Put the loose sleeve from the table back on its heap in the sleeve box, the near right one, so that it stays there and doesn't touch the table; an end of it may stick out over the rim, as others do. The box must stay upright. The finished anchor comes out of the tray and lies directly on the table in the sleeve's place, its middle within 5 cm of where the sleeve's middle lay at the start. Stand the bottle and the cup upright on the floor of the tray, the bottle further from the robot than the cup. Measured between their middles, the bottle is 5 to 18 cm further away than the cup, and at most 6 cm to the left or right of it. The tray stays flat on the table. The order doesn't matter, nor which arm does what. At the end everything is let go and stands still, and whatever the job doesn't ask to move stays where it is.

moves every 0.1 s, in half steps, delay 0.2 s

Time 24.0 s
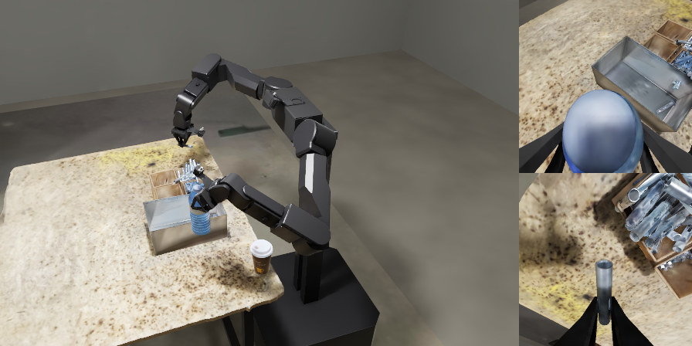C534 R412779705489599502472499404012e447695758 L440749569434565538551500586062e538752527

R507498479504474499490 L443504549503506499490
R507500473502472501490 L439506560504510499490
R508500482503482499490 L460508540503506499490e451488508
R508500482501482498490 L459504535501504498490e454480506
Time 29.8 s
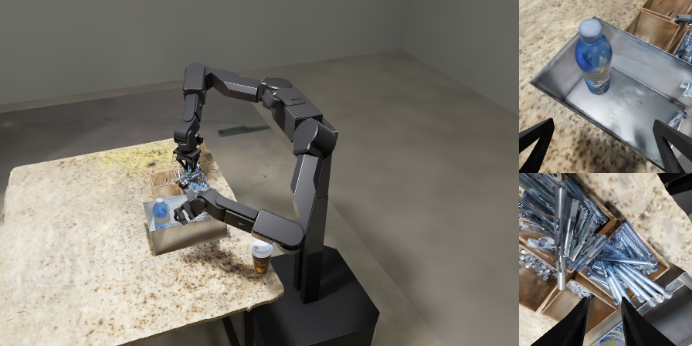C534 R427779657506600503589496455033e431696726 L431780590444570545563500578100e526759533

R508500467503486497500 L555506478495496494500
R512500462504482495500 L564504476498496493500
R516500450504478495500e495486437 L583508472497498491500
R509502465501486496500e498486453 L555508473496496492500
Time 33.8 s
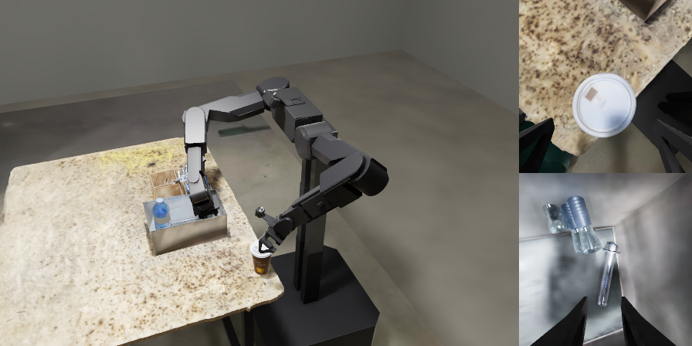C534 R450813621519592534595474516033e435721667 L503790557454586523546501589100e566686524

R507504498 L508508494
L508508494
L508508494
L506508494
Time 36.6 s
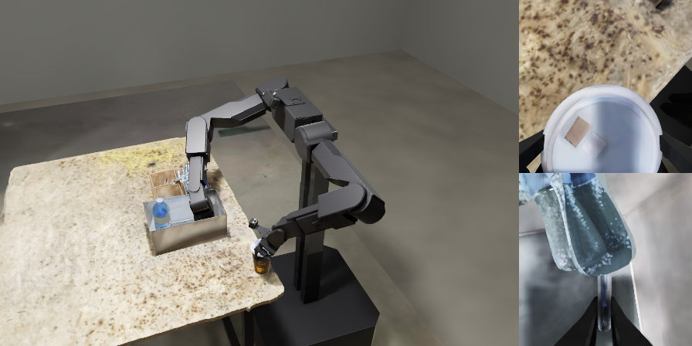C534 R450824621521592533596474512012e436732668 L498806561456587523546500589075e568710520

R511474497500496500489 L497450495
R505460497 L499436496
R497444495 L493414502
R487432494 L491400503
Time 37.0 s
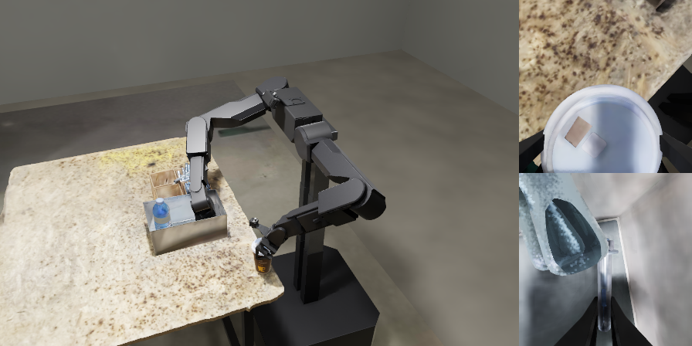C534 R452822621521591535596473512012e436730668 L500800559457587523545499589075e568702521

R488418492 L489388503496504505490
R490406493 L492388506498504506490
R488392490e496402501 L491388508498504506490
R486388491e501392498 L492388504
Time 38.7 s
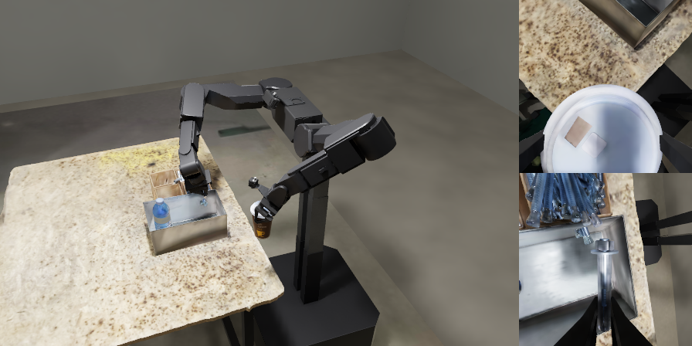C534 R445780619522592532596473511012e435696671 L499759559455587523546500589075e573662539

R508504502 L499494502
R508504502
R508500501
R504498499
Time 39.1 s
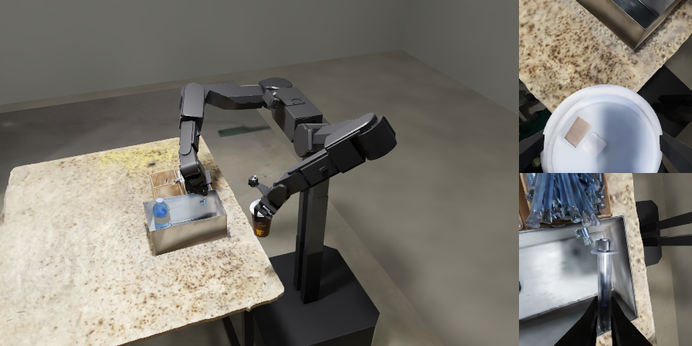C534 R445781619521592533596474512012e435696671 L498758559455586523546501589075e573662539

R502500501
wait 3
R487494515499502504490 L486500512500504500490
R476492530499504504490 L471500526500506500490
R459486550500506506490 L452502546504510501490
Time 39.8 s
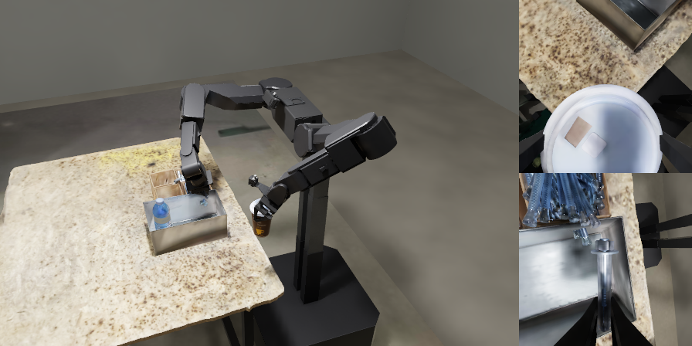C534 R446781619520592534596474513012e435696672 L498758559456587521546502589075e572663538

R440480563499510510490e491460554 L450508560506514500490
R439476565499512508490e492458556 L445504560506516502490
R446480569501510509490 L444504558506514502490
R453486569500510506490 L442504555504514501490
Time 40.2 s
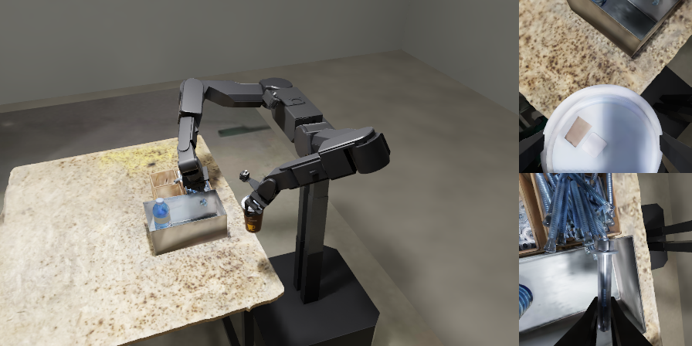C534 R438779628517593533597479510012e433692678 L488757567457587524552502585075e567670532

R455488574500510506490 L445504554503514499490
R467488550498508506490 L462502534498510499490
R470488553499508504490 L459502529496510499490
R470490562499506504490 L449502536502508501490
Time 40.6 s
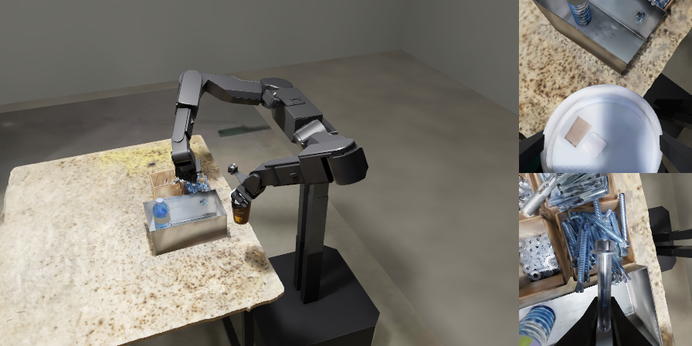C534 R431778640516593532598482504012e432689688 L479758578460587529560501580075e551672529

R461490578500510506490 L443510541497512497490
R471490558501510504490e494502565 L454504525498508499490
R474492555499508504490e494506565 L455504523500508500490
R476494555495508503490 L446502531501508503490
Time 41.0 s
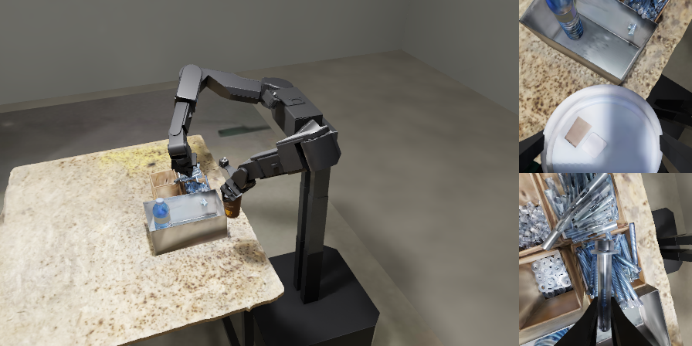C534 R425778652513593534599486500012e431687698 L470758586462587532566501575075e534665534

R474498569497510501490 L437506541497510501490
R479496552499508502490 L451504528498508499490
R476496555499508504490 L450504526498508499490
R472494562498508506490e505508569 L442502530500506500490
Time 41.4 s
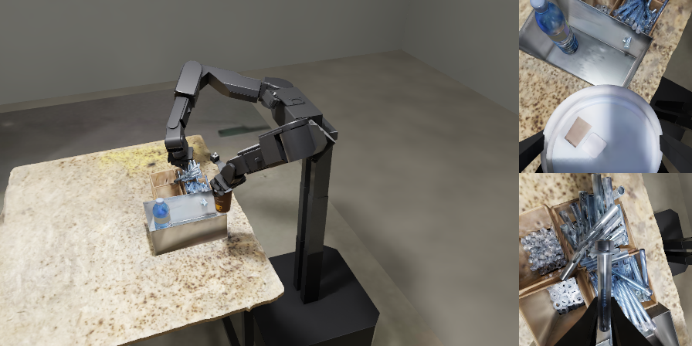C534 R421778662513594532599488496012e431688710 L461758594465587535571501570075e520663540

R465490577498512506490e508510582 L433504540499510502490
R477494553496510501490 L449502528499506502490
R478496548497508501490 L448502525501506503490
R474496557499508504490 L443502534502508501490e448514523
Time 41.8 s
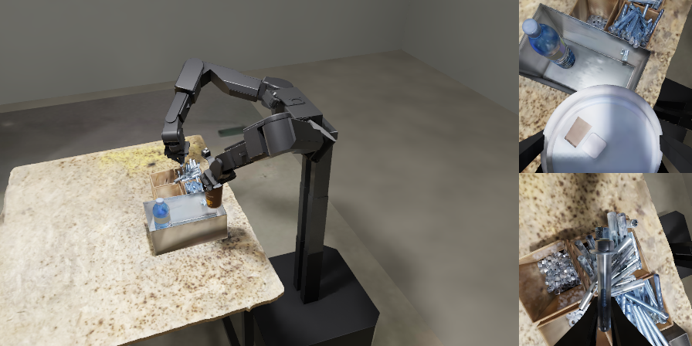C534 R415777674511594532599491491012e432688720 L452757601467587537575501566075e509662546

R466496573498512506490 L432504543499510502490
R473496559499512504490e511514558 L447504529
R469494557499512504490e511514556 L448512523499504502490
R465494558496510505490 L447524529502506501490
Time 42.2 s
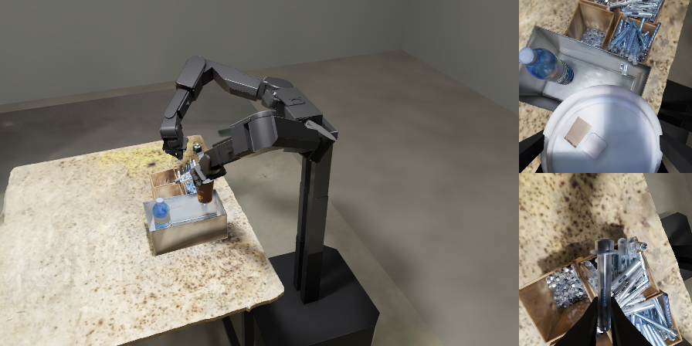C534 R412777685510594533599493489012e434689729 L444758609470587539580501560075e499663552

R462500574498512506490 L438534537502508501490
R472500556496512505490 L452524527
R470506555497512503490 L463538509
R466514561499510504490 L474556502499500502490
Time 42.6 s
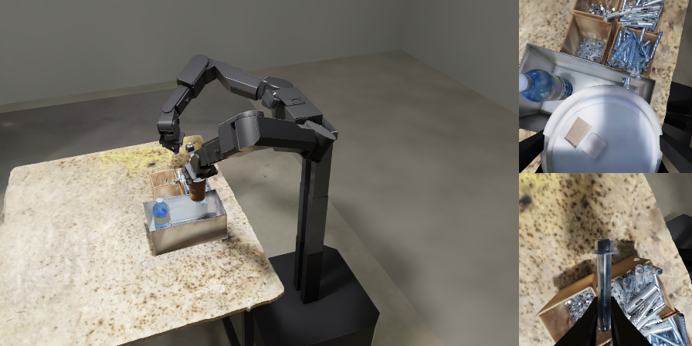C534 R406777695509595531599496485012e436691737 L436762616473587542583499555075e490667558

R457522577501512504490e511532543 L482580505
R474520563501512503490e509532538 L487562502
R474530548497512501490 L489558494
R464532541497506503490 L487566488
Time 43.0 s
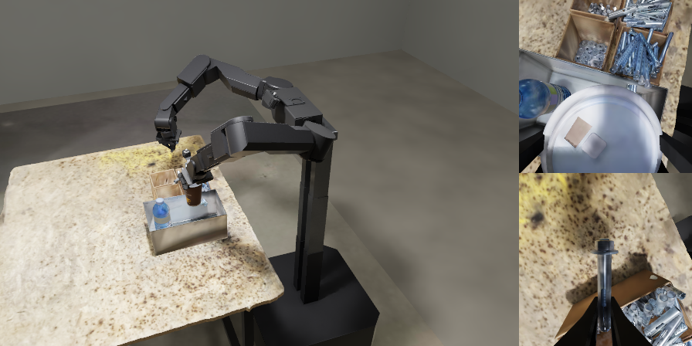C534 R401782706509594532598497481012e437694742 L433773619474586543584499554075e483674560

R457542551497508503490 L495586490
R470534543499508502490 L501570492
R473536540500508500490e499538510 L499560491
R468546540e496546505 L488558490
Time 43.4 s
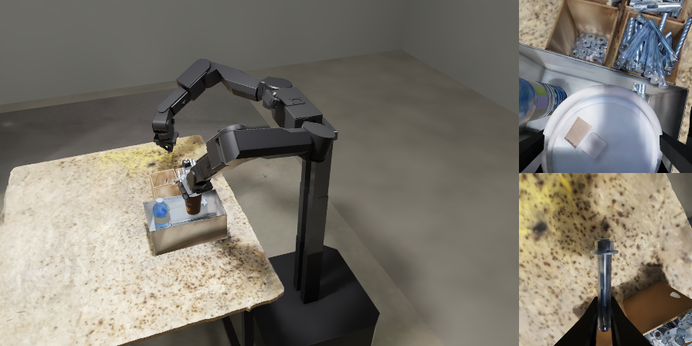C534 R396788713507595531598499480012e437700744 L433785619474586543584499554075e477682562

R465562544497508501490 L493574489
R470538537501508503490 L501562492
R474538523499506502490 L499546491
R475554511 L490534491e484516518
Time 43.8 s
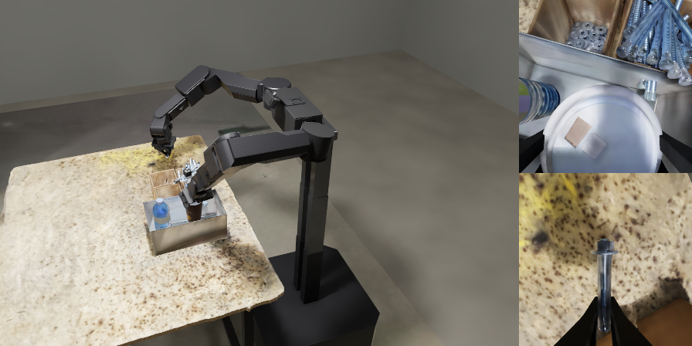C534 R391798720508595531598498479012e435708743 L433795619473586543584499555075e473689563

R481572519e491560482 L490536491e483518522
R486548517e497548495 L499534489
R489546507497508501490 L499534491
R487554500497504503490 L497538491
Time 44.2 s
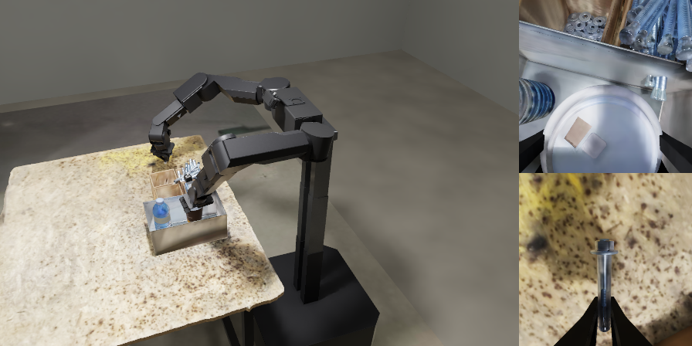C534 R389810723509594532598498480012e434715739 L432799619473586543584500554075e471692566

R491542495 L497532491
R499534502 L499532491
R494522505 L495534490e487520515
R492524504 L496530492497500501526e488514517
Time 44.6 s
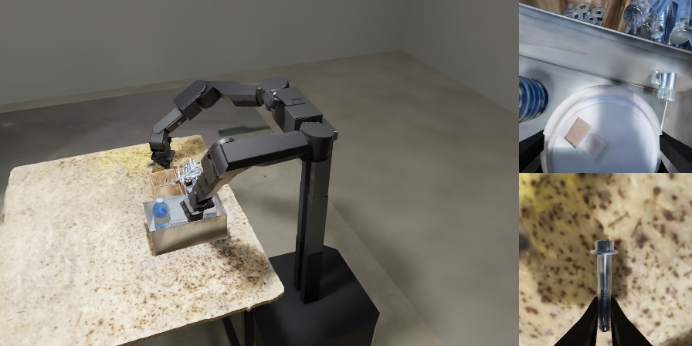C534 R388818722508595530598498479012e433722736 L432803619473586543584500555075e469696567

R499530502 L502522492496502499526
R497518501500502500525 L503516490498500499524
R494504505500504500525 L499512489498498499505
R494498505499504502522 L501512490
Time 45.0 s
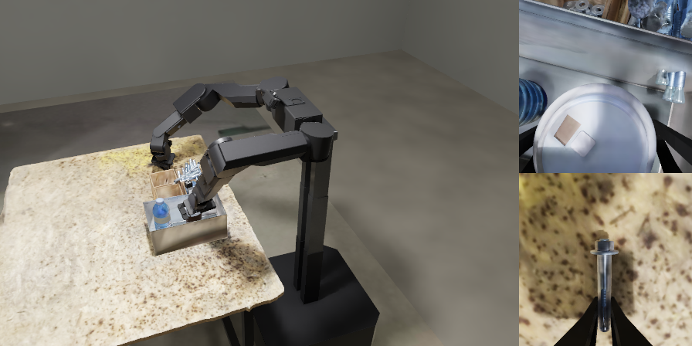C534 R388823723508595530598499479014e432724735 L431805619472586543584501554099e468696569

R496500501499502502505 L501512490
L501512490
L501512490
L501512490
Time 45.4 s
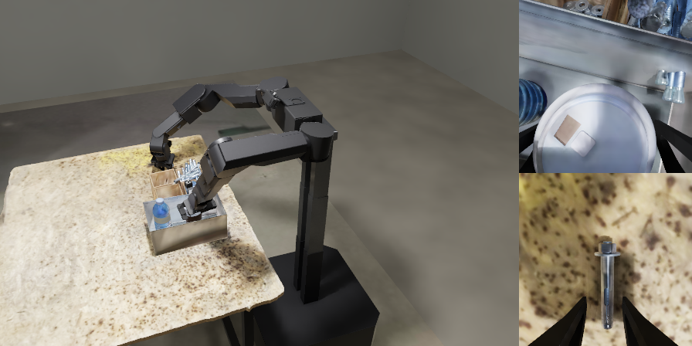C534 R387823723507595531598499478035e432725734 L431805619472586543584501554100e468696569

L505496485
L510476480
R500486500 L514448475
R500474500 L517426467
R498472499 L512438475
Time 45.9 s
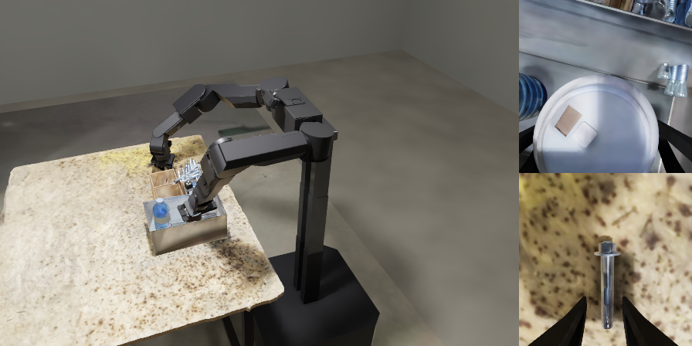C534 R387823723508595531598499478035e432724735 L433803616473587542584501554100e470694567

R496444507 L518430476
R494418511 L524414476
R495396517 L519392473
R500392521e527440561 L510392476
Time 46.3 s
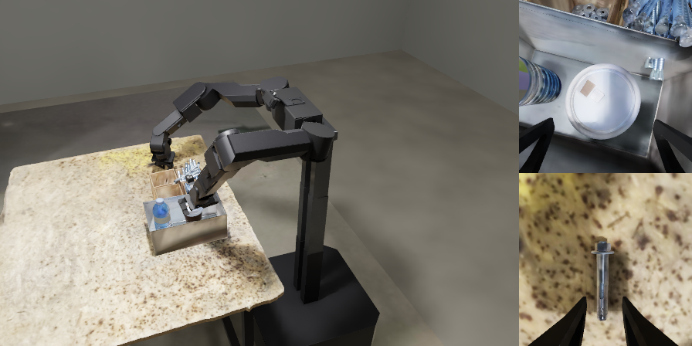C534 R388815723508594532598499479035e433720738 L436790611473587542584500554100e477683562

R502412520 L512430487
R501438515 L510460495
R503458511 L509480499
R503462509 L509482499
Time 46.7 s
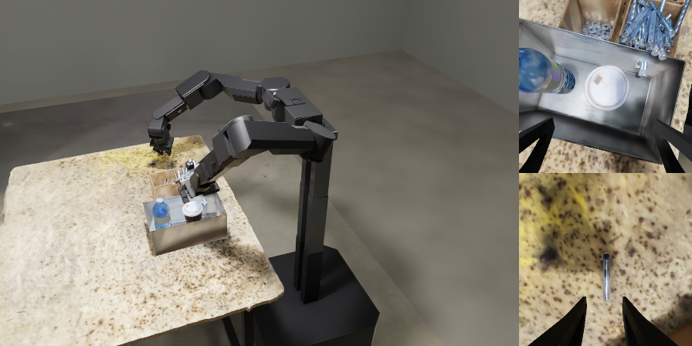C534 R388800727508594532598499479035e437712746 L437776607472587541584502554100e485672559

R500466513 L503480497
R501472511 L503482497
R499476508e506476508 L504488499
R499474508e506476506 L504490499
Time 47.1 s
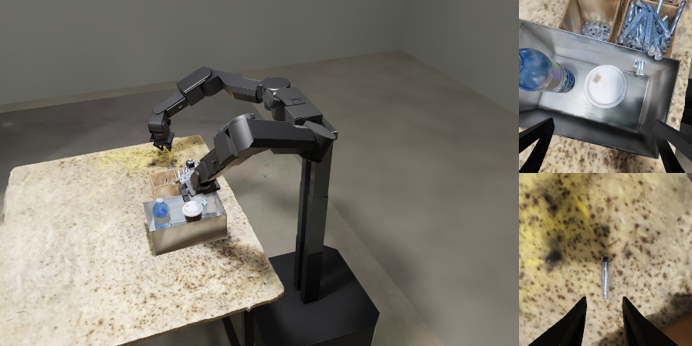C534 R389796728507595532598499479035e438709748 L437774607472587541584501554100e486670558

R501474515 L503492499
R506480514 L503492499
R507484517 L503492499
R503486516 L503492499
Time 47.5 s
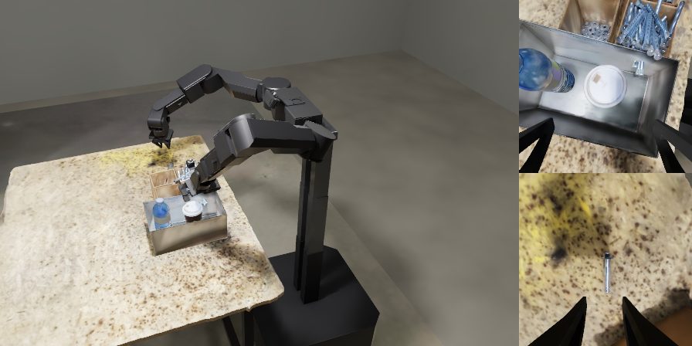C534 R388792727507595530598500479035e438707749 L437774607472587541584501554100e487670558

R503492511 L503492499
R503494509 L502492501
R503494511 L502496501
R503494511
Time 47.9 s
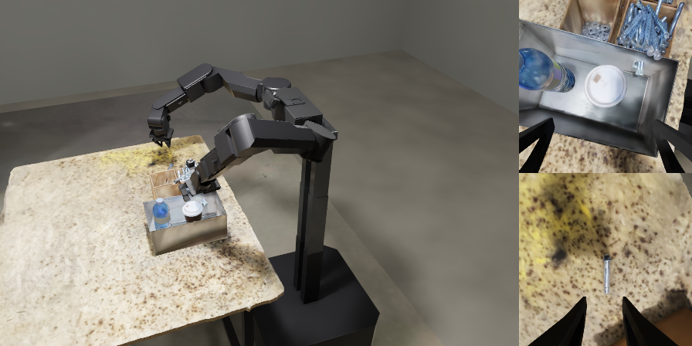C534 R388791728506595530598500479035e439706749 L438773607472586542584501554100e487670558

R503494511
R503494511
R503494511
R501494509
R501496504
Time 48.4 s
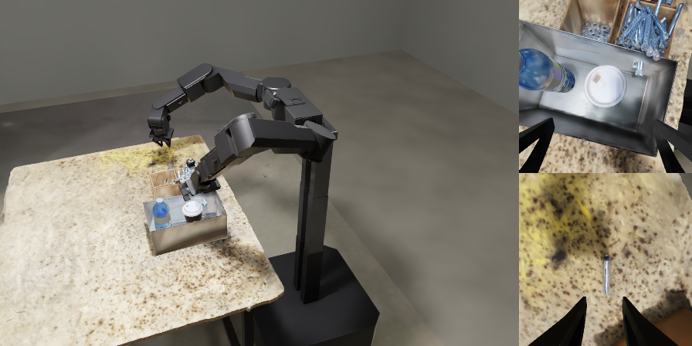C534 R388791729507595530598500479035e439706750 L438773607472586542584501554100e487670558

hold
hold
hold
hold
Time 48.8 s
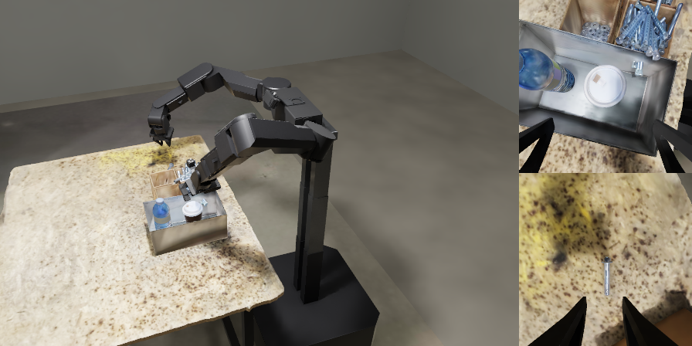C534 R388791729507595530598500478035e439705750 L438773607472586542584501554100e487670558

hold
hold
hold
hold
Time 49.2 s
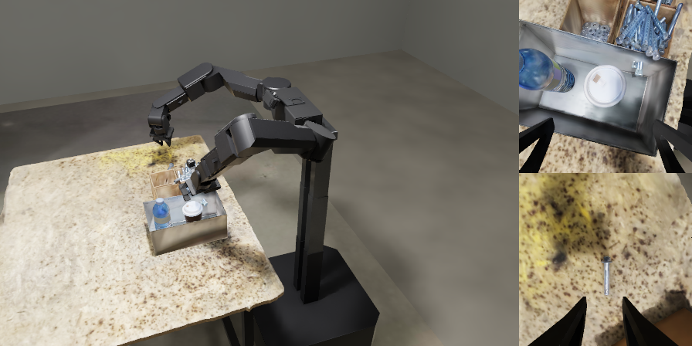C534 R388791729507595530598500478035e439705750 L438773607472586542584501554100e487670558

hold
hold
hold
hold
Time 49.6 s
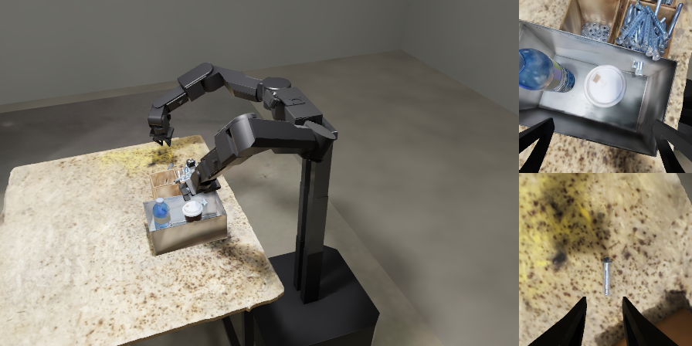C534 R388791729507595530598500478035e439705750 L438773607472586542584501554100e487670558

done
